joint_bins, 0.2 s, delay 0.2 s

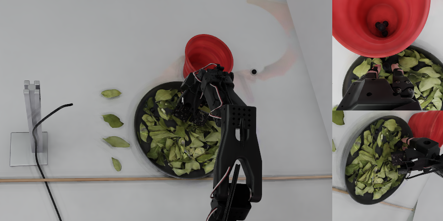R joints 8 48 -45 47 -115, 308 -53 39, 18 -6 -98, -55 -84 -5, 21. Camera -32 257 753, 38 -30 -87, -12 -95 27

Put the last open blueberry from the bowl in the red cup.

128 127 129 130 128 34
